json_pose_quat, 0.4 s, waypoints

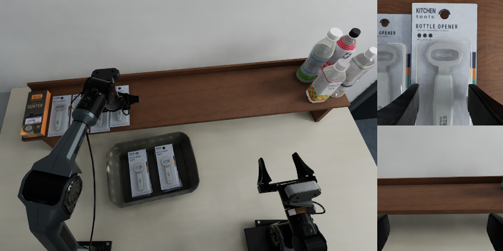R 190 -290 242, 100 6 0, 6 -100 -3, 100. L 460 185 188, 39 0 -92, 2 -100 1, 46. Camera -3 9 902, 45 -7 -89, -11 -99 2
{"right": {"position": [0.190, -0.290, 0.242], "rotation": [0.032, -0.705, -0.011, -0.708], "gripper": 0.100}, "left": {"position": [0.460, 0.185, 0.188], "rotation": [0.001, 0.980, 0.009, 0.197], "gripper": 0.046}}

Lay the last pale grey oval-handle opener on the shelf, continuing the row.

{"right": {"rotation": [0.031, -0.705, -0.011, -0.708]}, "left": {"position": [0.461, 0.185, 0.161], "rotation": [-0.002, 0.982, 0.008, 0.189], "gripper": 0.039}}
